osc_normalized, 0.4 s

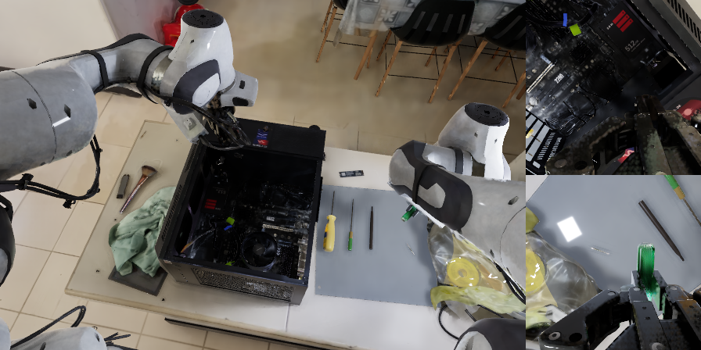R 496 -359 186, -3 -1 -100, 62 78 -3, 14. L 553 131 268, 0 0 -100, 69 73 0, 9. Camera 56 -62 966, 51 10 -85, 19 -98 0

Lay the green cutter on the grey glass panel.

[0.002, 0.000, -0.291, -0.003, -0.008, 0.397, 1.00, -0.120, -0.269, -0.026, -0.001, 0.002, 0.071, 1.00]
